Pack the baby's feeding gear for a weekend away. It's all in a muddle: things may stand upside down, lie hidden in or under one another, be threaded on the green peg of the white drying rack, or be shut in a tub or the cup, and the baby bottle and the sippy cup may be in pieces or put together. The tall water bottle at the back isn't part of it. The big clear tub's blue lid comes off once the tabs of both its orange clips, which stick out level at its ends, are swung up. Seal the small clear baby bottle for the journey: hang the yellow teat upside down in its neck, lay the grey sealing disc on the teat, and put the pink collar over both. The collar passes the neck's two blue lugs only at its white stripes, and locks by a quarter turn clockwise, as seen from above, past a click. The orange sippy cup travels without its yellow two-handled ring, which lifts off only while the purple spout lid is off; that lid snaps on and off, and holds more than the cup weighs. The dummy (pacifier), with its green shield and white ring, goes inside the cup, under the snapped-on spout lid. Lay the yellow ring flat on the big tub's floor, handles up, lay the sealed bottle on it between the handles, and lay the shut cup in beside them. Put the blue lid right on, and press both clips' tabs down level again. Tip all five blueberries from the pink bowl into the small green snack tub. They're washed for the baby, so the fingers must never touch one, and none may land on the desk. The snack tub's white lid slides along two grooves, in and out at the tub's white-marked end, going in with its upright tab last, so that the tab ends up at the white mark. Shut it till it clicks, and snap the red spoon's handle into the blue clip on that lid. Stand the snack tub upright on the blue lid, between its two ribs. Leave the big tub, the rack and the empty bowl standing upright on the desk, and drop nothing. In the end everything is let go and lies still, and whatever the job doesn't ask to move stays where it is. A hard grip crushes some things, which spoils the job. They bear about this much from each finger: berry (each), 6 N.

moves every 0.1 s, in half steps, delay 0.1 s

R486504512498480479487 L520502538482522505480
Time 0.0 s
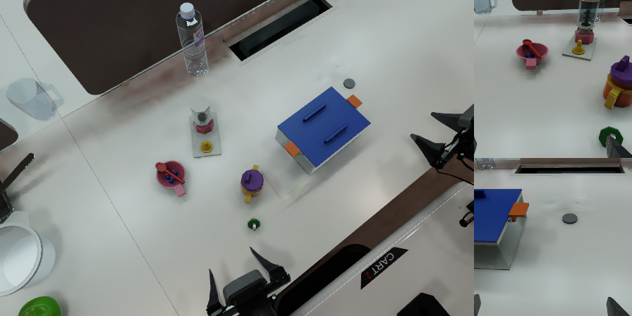C568 R615671339436534569575507566089 L500669263457528586589499546089

R473510525497462459487 L538502578465544507480
R460498533503444453479 L548484605468560514470
R456496535505438455485 L548476612474564516480
R456504535503434461476 L552486610474568513470
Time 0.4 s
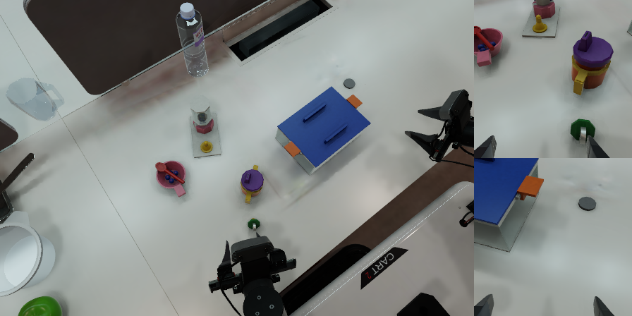C568 R611674344434555550558495581067 L507671277480548585598507519057

R457514531499430463483 L555492607475570512479
R457516531495426472475 L557498603474574509471
R456516528492424480483 L559502600474574506481
R456516525489422488476 L563504598479576502483
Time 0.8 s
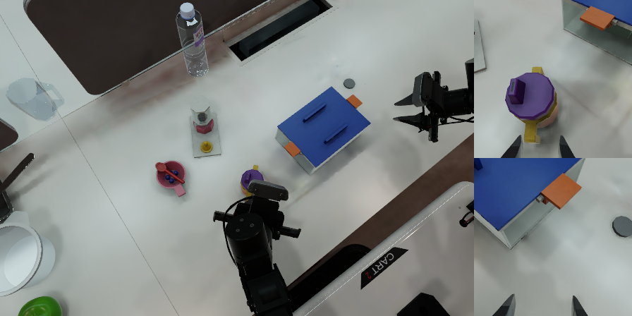C568 R603676352432571519517490598035 L516671298514564576596511473020

R458516522486420492483 L564504596481578499491
R457516523483422503484 L562512593485576494500
R453514521482422512492 L562520585487572491500
R451512522478428528500 L543548547491548491500
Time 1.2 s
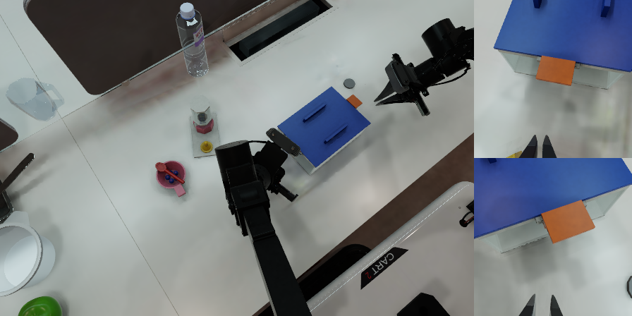C568 R594680361435574481470498595008 L527673319546571553573504432005

R451508522474434540500 L524566512496524495500
R472498502479460529500 L508542499500508497500
R492486484488484514500 L502508504504504498500
R496480488495496507500 L502490504506502499500
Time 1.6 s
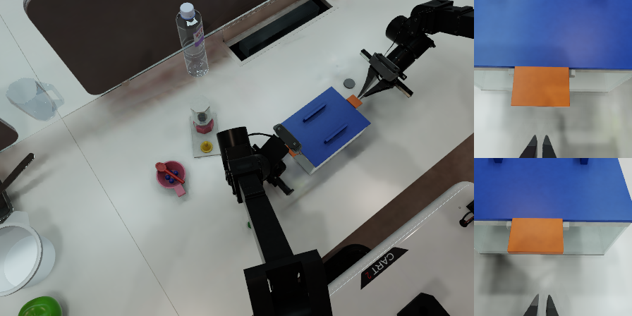C568 R587684366436560452440500580005 L531683322555572542562499422005

R497486493497500505500 L503492502
R497486493 L502492501
R499488492495500504500 L502492501
R497490493 L502492501
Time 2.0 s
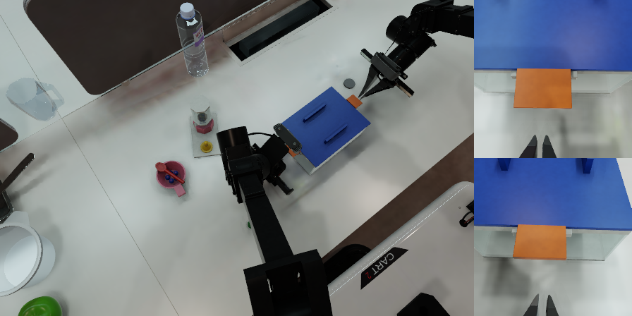C568 R587683366435558451439499579005 L531683323555572543562499421005

R498492496 L502494501
R500496500 L502494501
hold
hold
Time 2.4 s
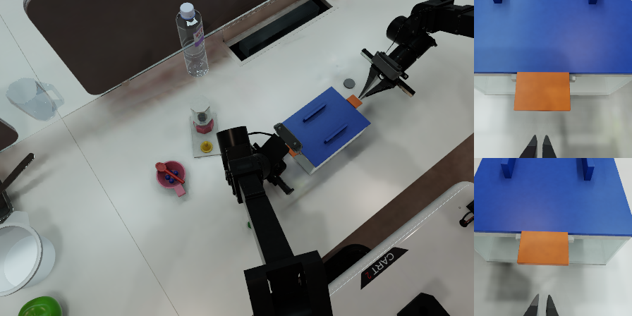C568 R586682365435557450439499579005 L531682323556571543562500421005

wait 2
R489500492 L510500507
R480500483 L520498514
R473500479 L526498518
R472500480 L525504520
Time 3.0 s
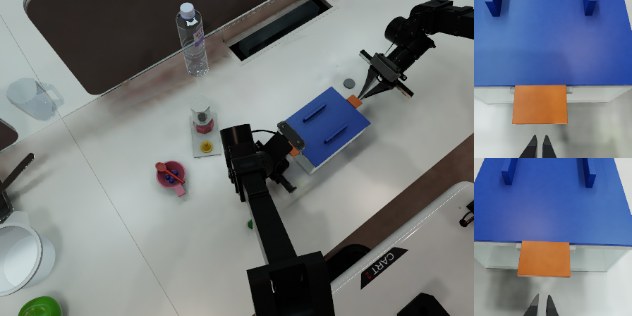C568 R584682363435557450439499579005 L533681324556570544560501420005

R484494491 L510500510
R496486499 L500492503
R502482501 L497484500
R502478501 L497480500
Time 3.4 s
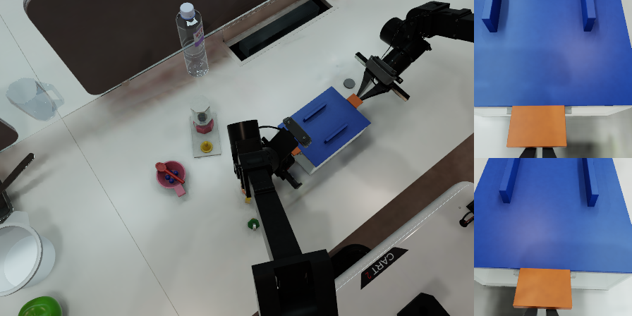C568 R581680361435557450438499579005 L536680325556571543561500420005

R500480500 L499480502
R497480498 L502482501
R493480495 L505482503
R492480494 L508482506
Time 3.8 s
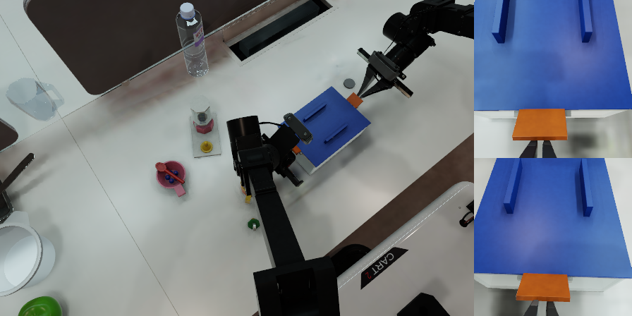C568 R581676361435557450439499579005 L536676326556570543561501421005

R493488495 L507490505
R497496498
hold
hold
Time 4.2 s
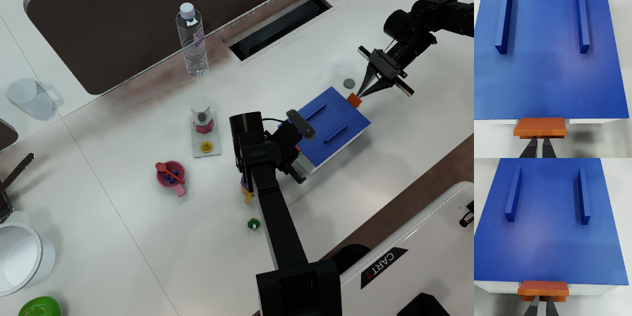C568 R581674361435558451439499579005 L537674327556570543561500421005

R511474508500500493506 L482478485
R523448516504496488506 L465456470497496500500
R505458496511490474523 L445454447492478501500
R484484474517486458520 L436470428483462503500
R463502462522486452530 L435486422479454505500
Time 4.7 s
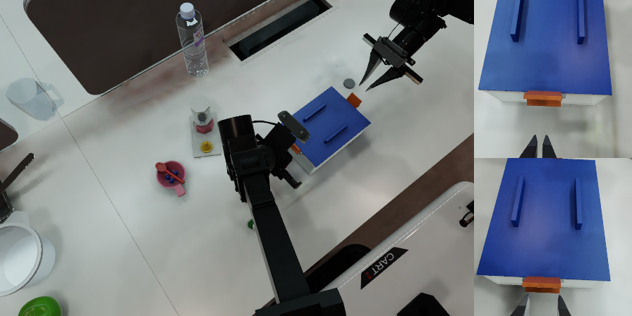C568 R581666362442565451436500577024 L530667320552572546567499426005

R459504464524490451520 L437494426480454503500
R465508470528498449530 L461500455487470501500
R465508473530502447521 L483506483493488500500
R459512468537506448528 L497508498
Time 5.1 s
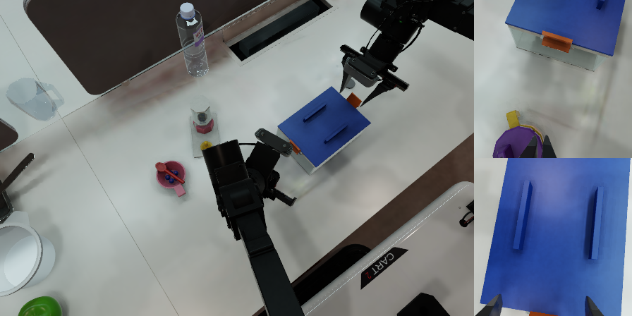C568 R572665354468586460431508572063 L520664309539577550582495443005

R453518467541508448519 L497508498
R448530466554512455513 L497508498
R447534468562516463500 L498508499
R466524489545514481500 L498506499
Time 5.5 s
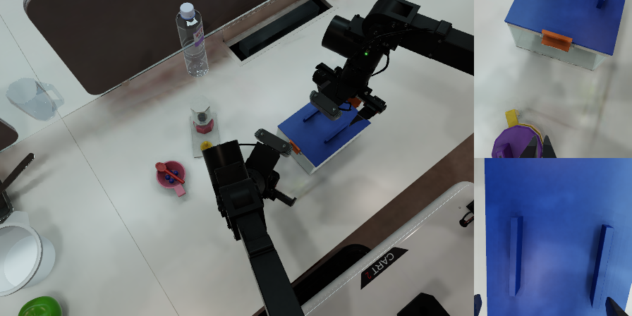C568 R562668344495599485435508575088 L520664309539577550582495443005

R486510510522512493500 L498504499
R504506525510508497500
R503506520507504497500
R499506512
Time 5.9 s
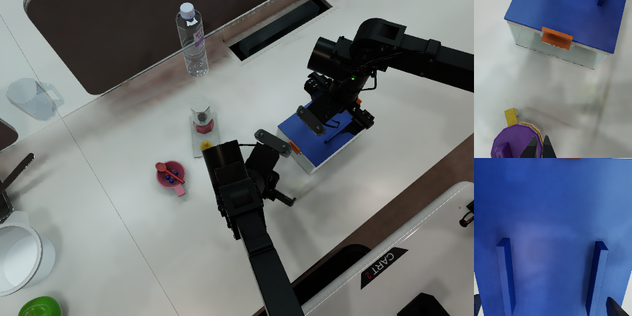C568 R559669343499600498439501579088 L520665309539578549582494444005

R499506509
R498504506
R499502504
hold
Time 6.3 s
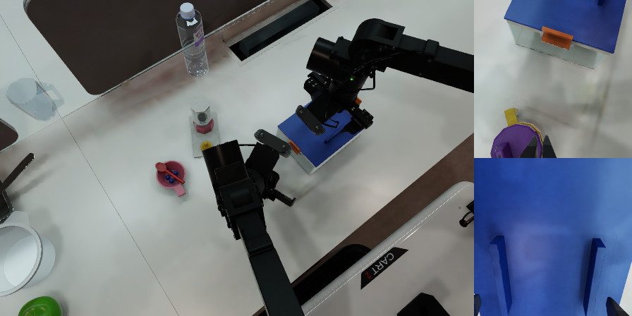C568 R559670344500600500439500579088 L520665309539578549582494444005

hold
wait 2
R500510500
R499520502
R499524502
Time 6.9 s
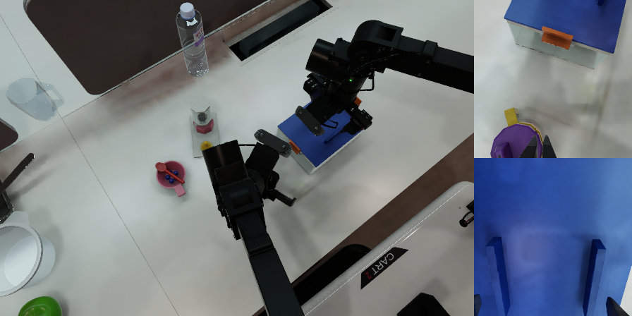C568 R559671344501600500439501579088 L520665309539578549582494444005

R499524502
R498522503
R498518503
R498508503
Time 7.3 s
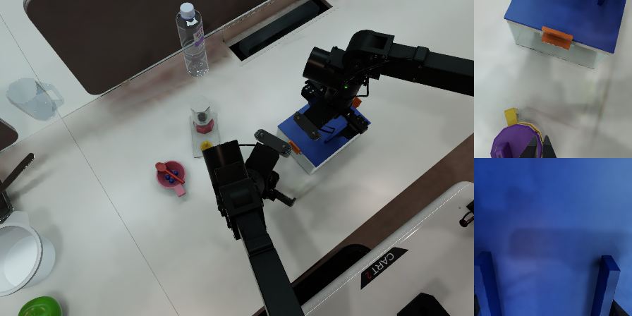C568 R559677344501600499439501579088 L520665309539578549582494444005

hold
hold
hold
hold
R500500500500498503479
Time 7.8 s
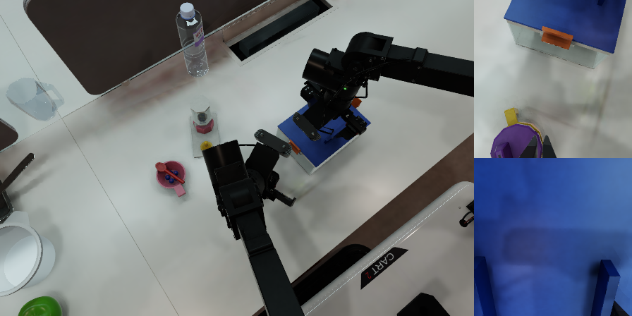C568 R559677344501600500439500579088 L520665309539578549582494444005

R500498500500498503479
R500498500500500500488
R498500499500500500487
R500498500500500500487
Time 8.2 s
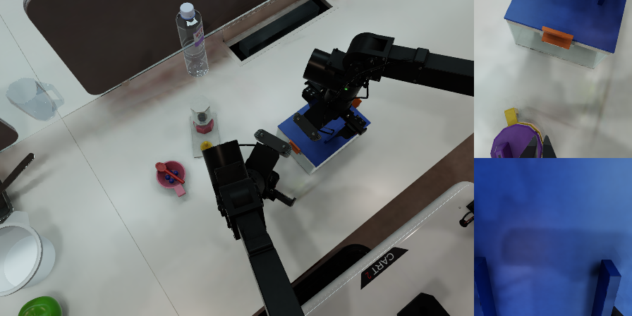C568 R559677344500600500439500579081 L520665309539578549582494444005

R500462500
R501426498
R521406508500500503490
R546408515502500501490
